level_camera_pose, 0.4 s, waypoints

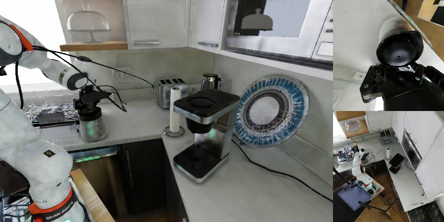R -493 430 904, -27 93 26, -68 0 -73, 85. Camera 601, -1 44 90, 100 2 0
R377607476473593526432500427085

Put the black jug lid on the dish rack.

R376607475465593513464500407047
